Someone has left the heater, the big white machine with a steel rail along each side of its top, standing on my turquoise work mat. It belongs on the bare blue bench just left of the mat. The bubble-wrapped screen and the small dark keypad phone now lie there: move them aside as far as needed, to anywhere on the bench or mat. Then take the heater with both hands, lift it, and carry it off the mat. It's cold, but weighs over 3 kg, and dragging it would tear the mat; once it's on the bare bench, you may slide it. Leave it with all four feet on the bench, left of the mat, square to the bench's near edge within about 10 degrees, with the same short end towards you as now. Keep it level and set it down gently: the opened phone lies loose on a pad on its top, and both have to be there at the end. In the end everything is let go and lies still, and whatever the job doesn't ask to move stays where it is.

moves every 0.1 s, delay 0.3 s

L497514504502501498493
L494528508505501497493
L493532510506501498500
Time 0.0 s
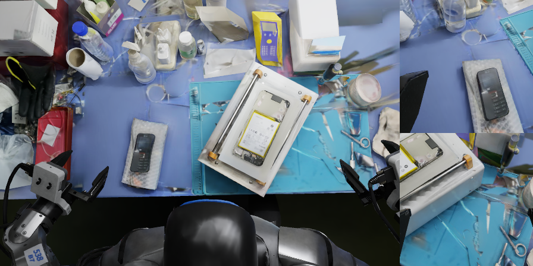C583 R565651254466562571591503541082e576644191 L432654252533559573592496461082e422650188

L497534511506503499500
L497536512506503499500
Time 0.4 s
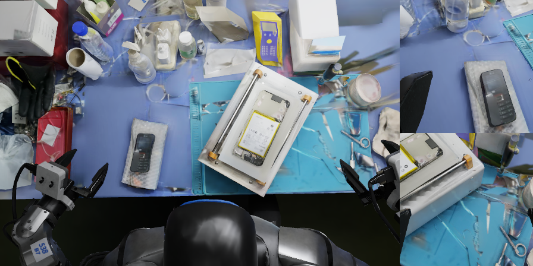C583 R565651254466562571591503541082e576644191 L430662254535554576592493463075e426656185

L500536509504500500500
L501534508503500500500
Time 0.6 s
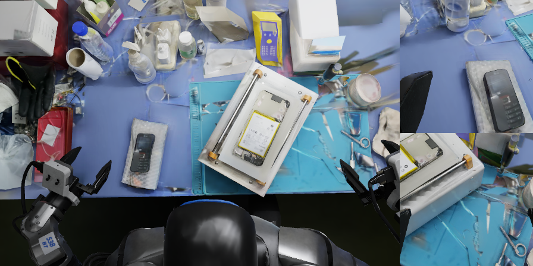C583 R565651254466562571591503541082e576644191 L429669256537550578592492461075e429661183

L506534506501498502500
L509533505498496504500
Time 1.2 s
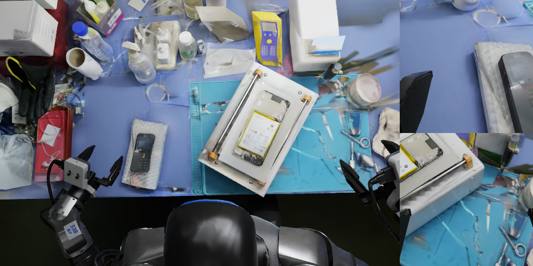C583 R565651254466562571591503541082e576644191 L429689258533550580594490467075e436670182

L513502498496497504500
L511499498496498504500
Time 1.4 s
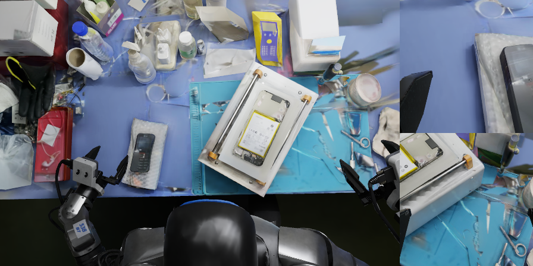C583 R565651254466562571591503541082e576644191 L431693258529553580595492471075e438671181

L510497498497498504500
L512496498497498504500
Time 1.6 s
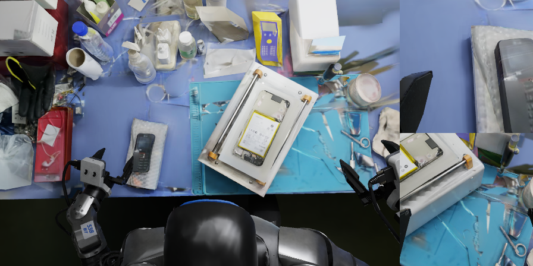C583 R565651254466562571591503541082e576644191 L434694257525557579596493474075e439671180

L510496497498498503500e498495497
L509496497498498503500e496495498
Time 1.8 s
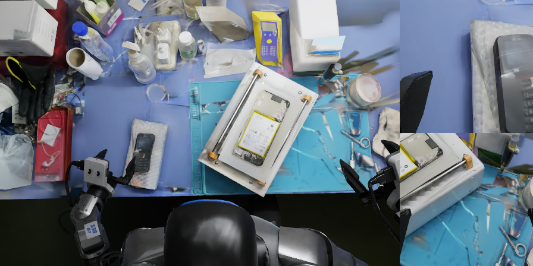C583 R565651254466562571591503541082e576644191 L435695257522559577597495477075e439671180

L510496498498499503500
L510495499498499503500
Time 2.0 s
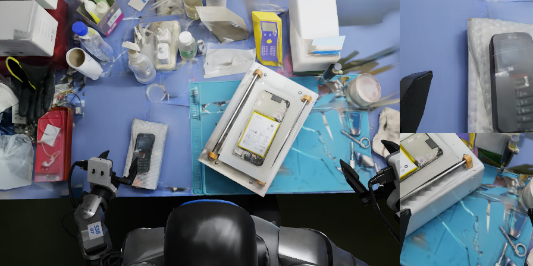C583 R565651254466562571591503541082e576644191 L436695256519562576598496479075e440671180

L508496500
L505496501
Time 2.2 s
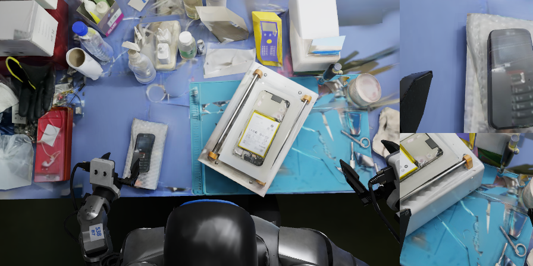C583 R565651254466562571591503541082e576644191 L437695255516564575598497481075e439670179

L504497502
L503496502
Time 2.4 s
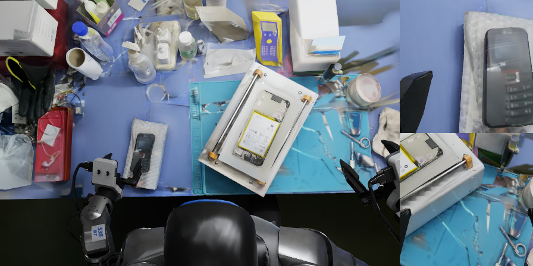C583 R565651254466562570591503541082e576644191 L438695255515565574598497483075e439671180

L503496502
L504496502
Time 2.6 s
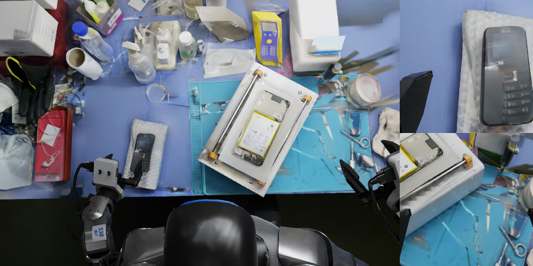C583 R565651254466562570591503541082e576644191 L438695255514566574599497483075e439671180

L503497502
L502498501
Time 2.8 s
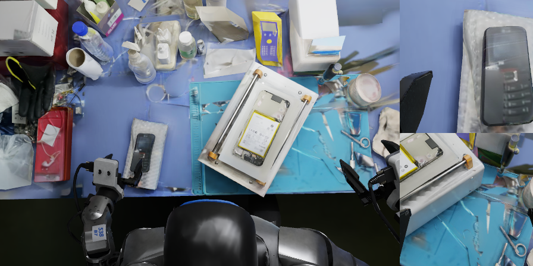C583 R565651254466562570591503541082e576644191 L438695255514566574599498483075e439671180

hold
hold
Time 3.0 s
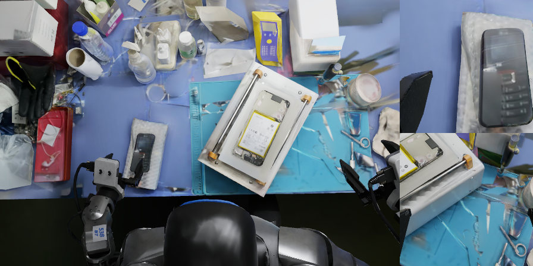C583 R565651254466562570591503541082e576644191 L439694255515565574598498482075e439671180

hold
hold
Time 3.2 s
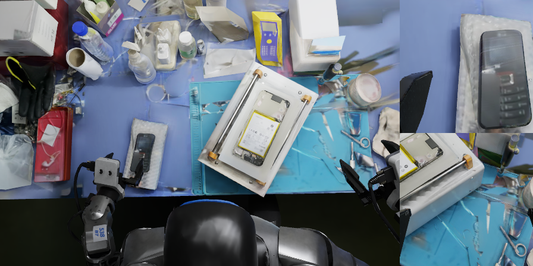C583 R565651254466562570591503541082e576644191 L439694255515565575598499482075e439671180

L509508506500501500500
L516513510
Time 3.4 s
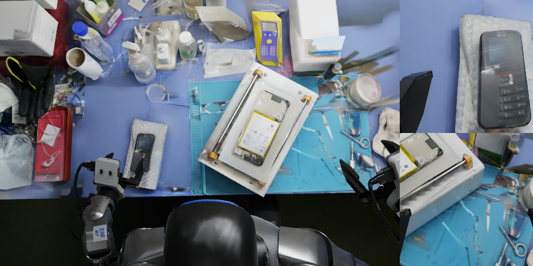C583 R565651254466562570591503541082e576644191 L439694255515565575598499482075e439671180

L516514509500502500500
L513514506
L510514506e497500503
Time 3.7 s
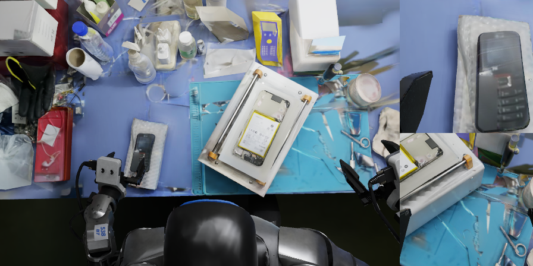C583 R565651254466562570591503541082e576644191 L441695256515565575598499481075e439672181

L508514507e496499503
L507511506
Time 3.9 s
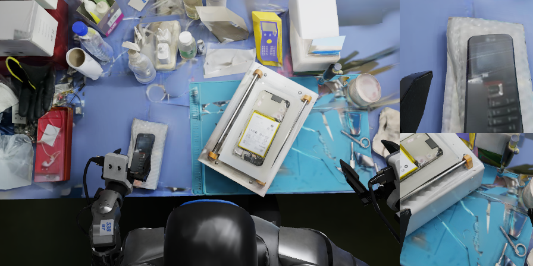C583 R565651254466562570591503541082e576644191 L444697258516565574598499480075e439673182

L506510504
L503508503
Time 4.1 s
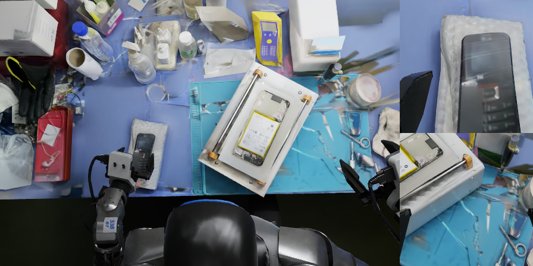C583 R565651254466562570591503541082e576644191 L445699259515565574598500480075e439674183

L501508503500501500500
L501507503
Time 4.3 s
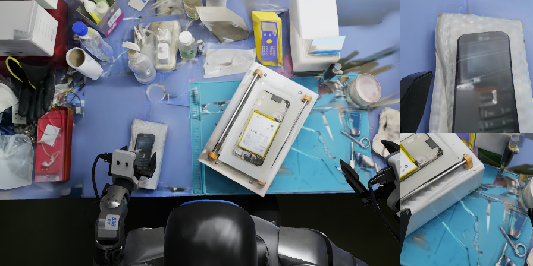C583 R565651254466562570591503541082e576644191 L446701260516565574598499480075e439673183

L501507503
L502507503
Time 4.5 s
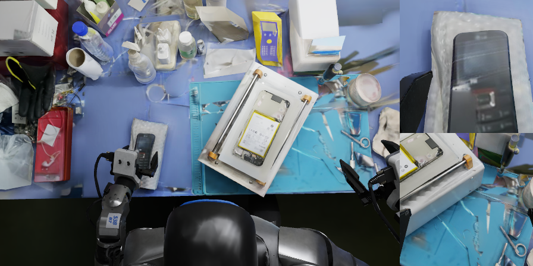C583 R565651254466562570591503541082e576644191 L446703260516565574598499480075e439674183

L502505502e495497501
L502502502e495496501
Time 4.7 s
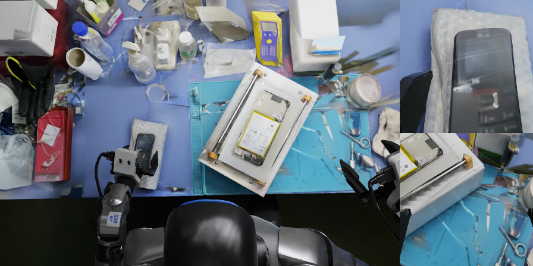C583 R565651254466562570591503541082e576644191 L446704261516565574598499480075e439674184

L502500501
L501501500
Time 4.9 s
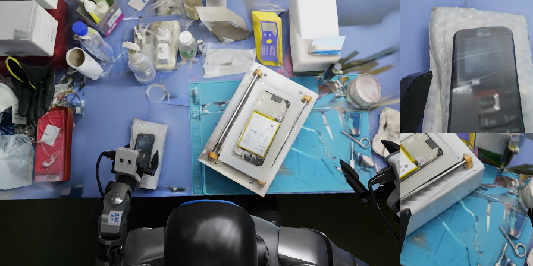C583 R565651254466562570591503541082e576644191 L446705261516566574598499479075e438674184

L501501500
hold
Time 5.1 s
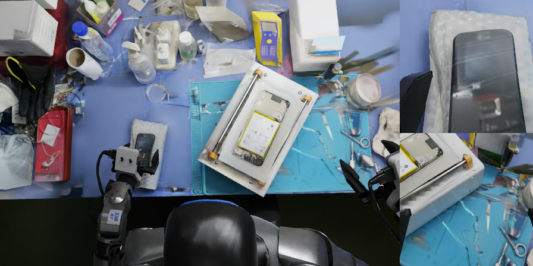C583 R565651254466562570591503541082e576644191 L447705262516565574598500479075e437673184

hold
hold
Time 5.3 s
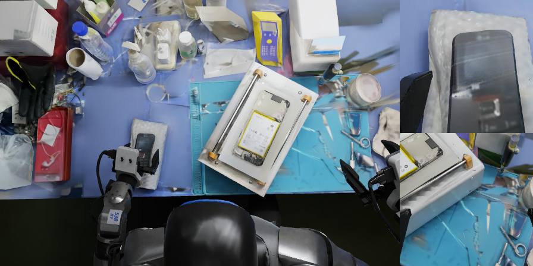C583 R565651254466562570591503541082e576644191 L447705262516565574598499479075e437673184

hold
hold
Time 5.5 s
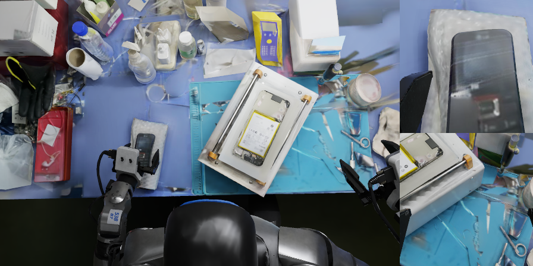C583 R565651254466562570591503541082e576644191 L447705262517565574598499479075e437673184

L500500499500500500461
L500500499500500500461
L500500500500500500476
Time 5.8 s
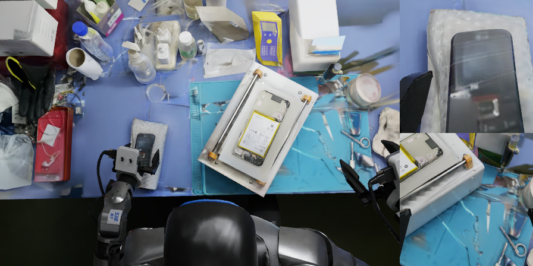C583 R565651254466562570591503541082e576644191 L447705262517565574598499479075e437673184

L500500500500500500489
L500500500500500500489
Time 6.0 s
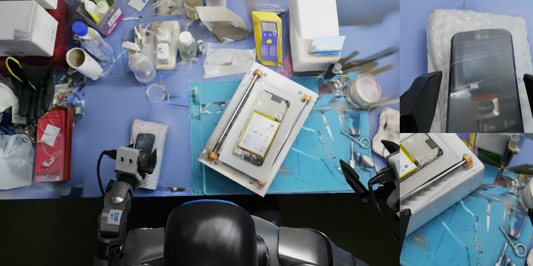C583 R565651254466562570591503541082e576644191 L447705262517565574598499479054e437673184

L500500500500500500489
hold
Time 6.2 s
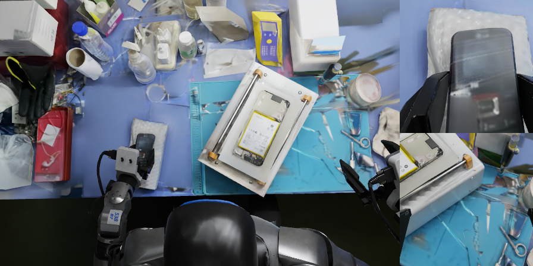C583 R565651254466562570591503541082e576644191 L447705261517565574598499479048e437673184

hold
L499494502
L497488503
L487486513
L478487523501499501490
L480493520
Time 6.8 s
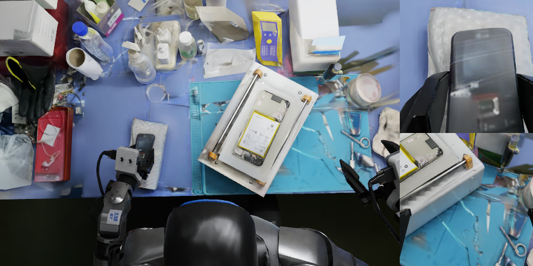C583 R565651254466562570591503541082e576644191 L447705261517566574598498479048e437673185

L477499519499494499490
L474500523499490499490
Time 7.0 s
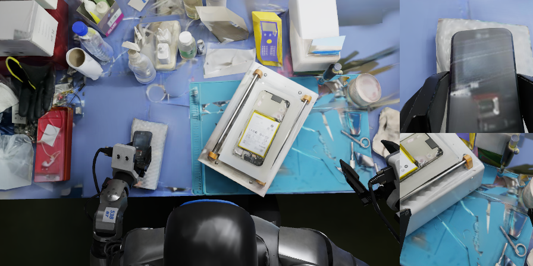C583 R565651254466562570591503541082e576644191 L444702264517565574598499479048e435673187

L469500528500488500490
L467504527499487500490e493502527
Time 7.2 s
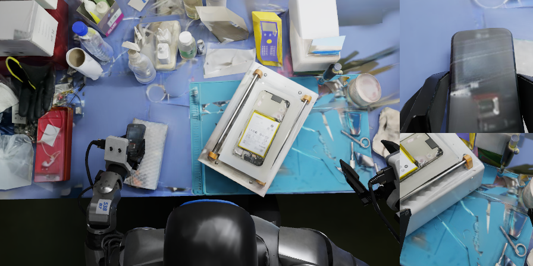C583 R565651254466562570591503541082e576644191 L441701268515565574598499480048e433674192

L467506527499487501490
L469506527499488500490
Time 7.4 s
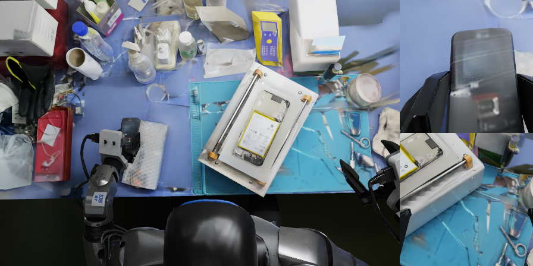C583 R565651254466562570591503541082e576644191 L437701273512565575599498486048e432675196

L470507527500489500490
L468510528500490501490
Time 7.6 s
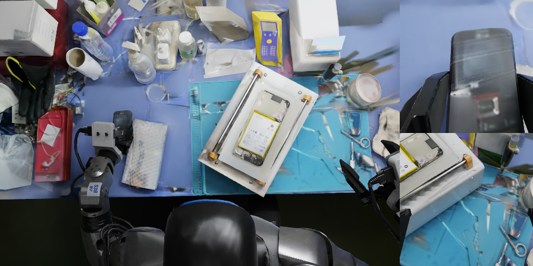C583 R565651254466562570591503541082e576644191 L431702278506566575600498493048e431676201

L470509525500491502490
L473508523501492502490
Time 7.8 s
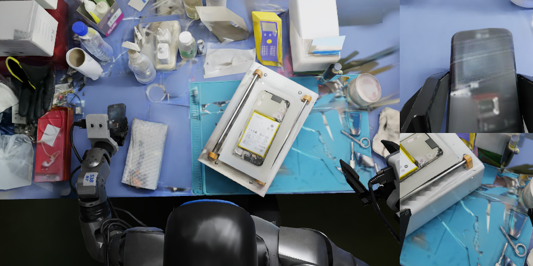C583 R565651254466562570591503541082e576644191 L427703282502566575600497500048e431676206

L477507520501493502490
L479504518501494502490
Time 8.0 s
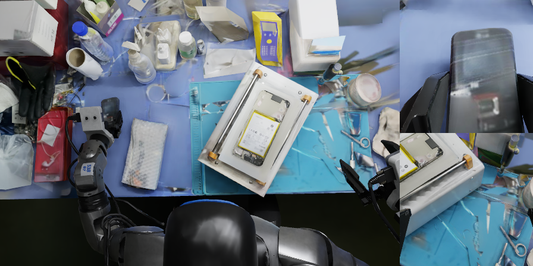C583 R565651254466562570591503541082e576644191 L423705286498566575600497505048e430677210

L483503515501496501490
L486501513501497501490
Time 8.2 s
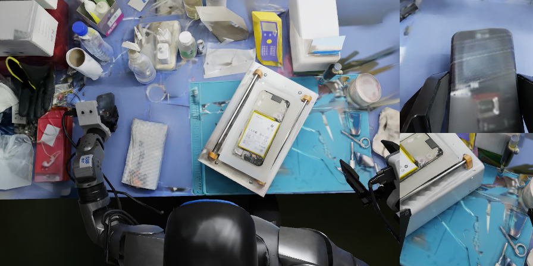C583 R565651254466562570591503541082e576644191 L418708291494567574599498511048e431676215

L488497511502497502490
L491497510502498502490
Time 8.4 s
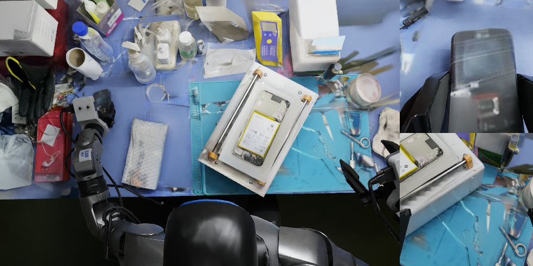C583 R565651254466562570591503541082e576644191 L416710293491567574599498513048e431676217

L493497508503499502490
L495498508
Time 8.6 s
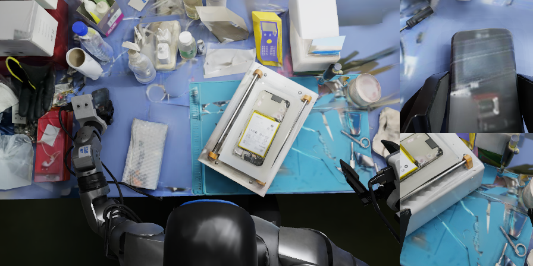C583 R565651254466562570591503541082e576644191 L413712294490568573599497516048e431676220

L496498508
L497500507
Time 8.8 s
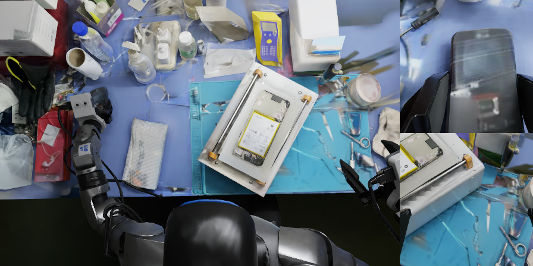C583 R565651254466562570591503541082e576644191 L412712295489568573599498517048e431676221

L498500506
L499500505
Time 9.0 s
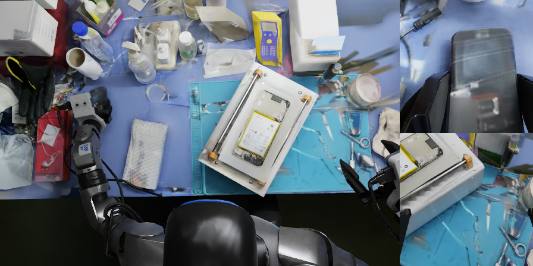C583 R565651254466562570591503541082e576644191 L411713295488567573599499517048e431676221

L500500503
L500500502
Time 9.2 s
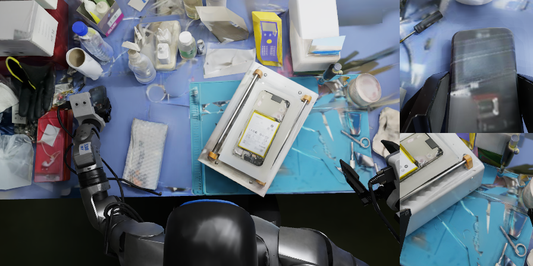C583 R565651254466562570591503541082e576644191 L411713296488566574599499517048e431676221

L501500502
hold
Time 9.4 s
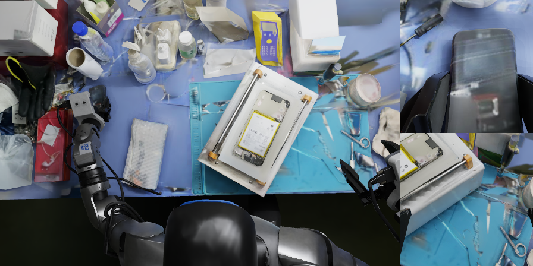C583 R565651254466562570591503541082e576644191 L411713297488565575599499517048e432676222

hold
hold
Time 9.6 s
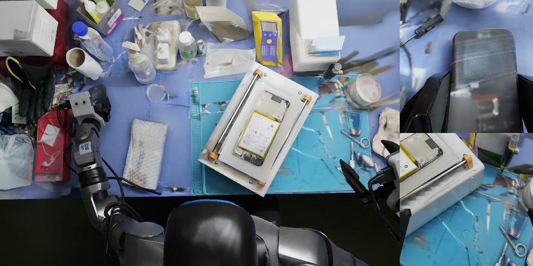C583 R565651254466562570591503541082e576644191 L411713297488565575599499517048e432676222

hold
R504510510500499493500 L501500502499500500523
R507521521499497486500 L501500502499500500523
R508521522499497485500 L500498503500500500514
R507523523500495484500 L499494501
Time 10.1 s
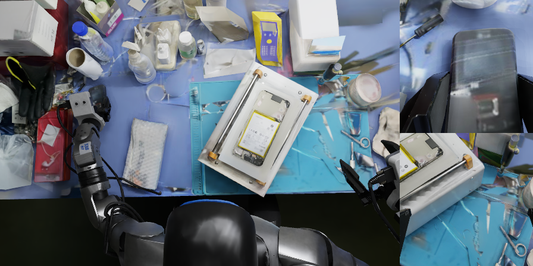C583 R565652255466563570591503541082e576644191 L411714297488566574599499517051e432676222

R507525525501493481500 L499490501
R505526525502489479500e503493506 L501478497
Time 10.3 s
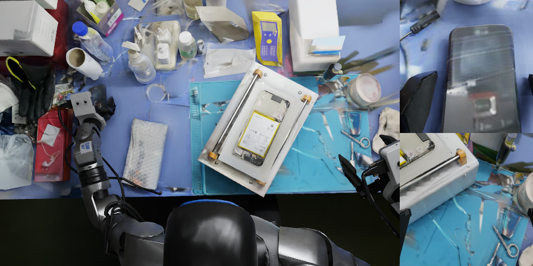C583 R566656258470566569590496543082e576644192 L411714297489566574599499517068e432676222

R503525523503487479500 L501467494
R500522519505485481500 L508471493497506503500
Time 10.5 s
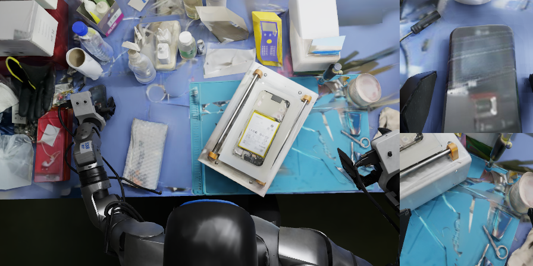C583 R567660262474569567588488545082e577643194 L411714297488567573599499517069e432676222

R498519517507484482500 L515480493492512506500
R496517512507483483500 L519488491488516508500
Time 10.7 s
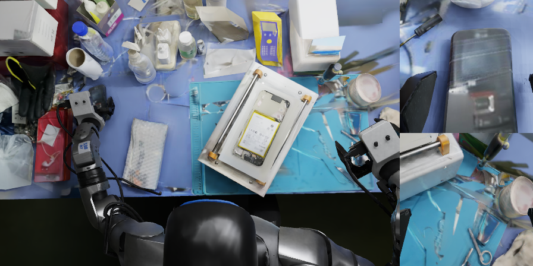C583 R568665266479572566583478551082e577642195 L411711296488567573599499517069e431675221

R494515509508482484500 L522491490486518508500
R492512506509481485500 L522491491486518508500
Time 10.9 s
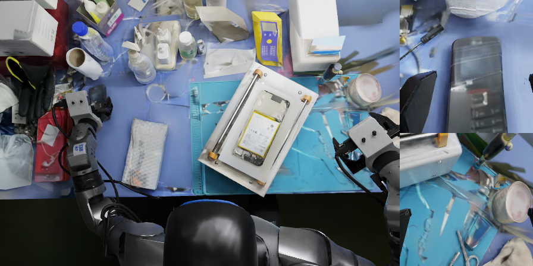C583 R568669269481573566575468557082e577641195 L412706295489568572599502513069e429673221

R491510504511481486500 L522492490486518507500
R493505503508487491500 L522493488486518506500
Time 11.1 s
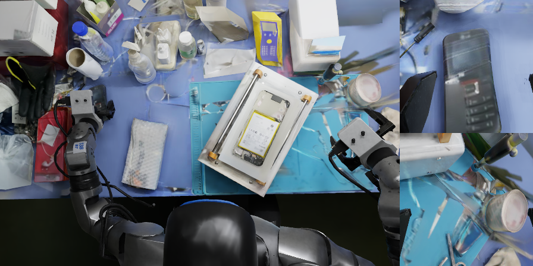C583 R567673270481572566566460563082e577641195 L415704293492573567600508503069e427670221

R496500502504493495500 L522494487486517505500
R498497502502498498500 L522494487486518504500
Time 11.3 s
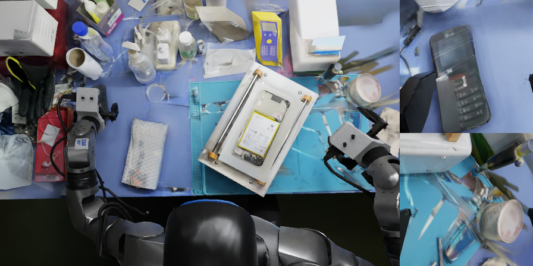C583 R566675271480571567558453567082e577641195 L418703292494577563599512494069e426668222

R499497502 L522494486485518504500
R499496502 L521495485485518504500
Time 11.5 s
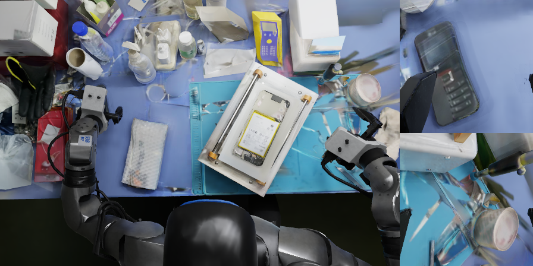C583 R565676271478569569548446569082e577642194 L423701290499583555597515479069e424663224

R499497502 L521496484485518503500
R499497502 L520497482486518502500
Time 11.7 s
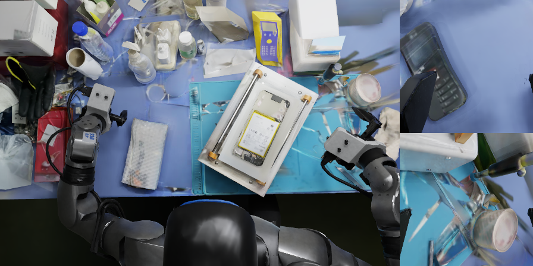C583 R565677271478569569547446570082e577642194 L427700288503588548593515467069e423660226

R500497502 L519497482486518501500
R500498501 L520497482487519500500
